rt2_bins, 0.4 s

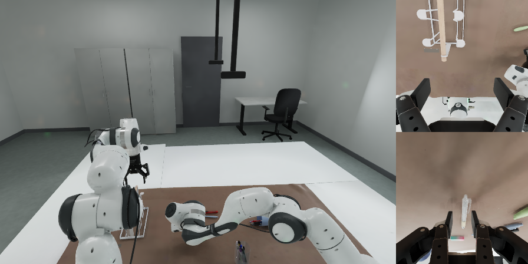R 466 93 26, 35 -46 -82, 78 62 -2, 33. L 513 436 337, -15 -3 -99, 5 -100 3, 88. Camera -411 180 976, 93 -7 -36, -7 -100 0

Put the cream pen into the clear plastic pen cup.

0 126 126 121 128 128 128 160 128 128 128 128 128 128 1
